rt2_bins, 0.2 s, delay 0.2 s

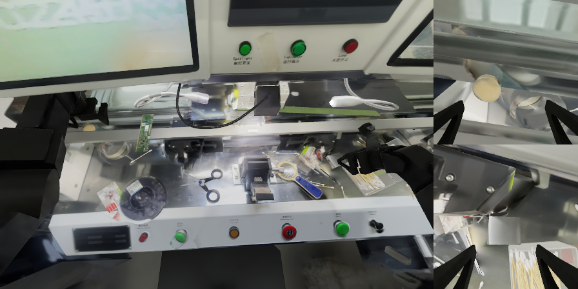R 499 -419 65, 45 14 -88, 32 -95 1, 72. L 612 456 104, 3 7 -100, 18 -98 -6, 97. Base. Camera 217 24 642, 50 0 -87, 0 -100 0

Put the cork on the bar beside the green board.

0 128 128 128 128 128 128 68 128 128 127 128 129 128 6 128 128 128
